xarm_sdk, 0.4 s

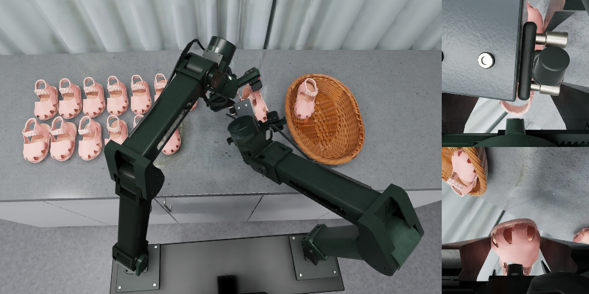R 366 -116 159, 84 -19 -50, -7 89 -45, 67. L 417 -84 197, 22 -57 -79, -6 80 -60, 82. Camera -23 17 823, 41 -3 -91, -7 -100 0
right.set_servo_cartesian([365.6, -115.8, 158.5, -138.2, 47.4, -142.1])
right.set_gripper_position(677)
left.set_servo_cartesian([417.4, -84.0, 196.6, -142.8, 8.0, -169.3])
left.set_gripper_position(837)

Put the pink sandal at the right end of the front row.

right.set_servo_cartesian([365.6, -115.7, 158.4, -138.2, 47.5, -142.1])
right.set_gripper_position(616)
left.set_servo_cartesian([423.4, -94.0, 180.0, -143.3, 8.3, -169.0])
left.set_gripper_position(846)
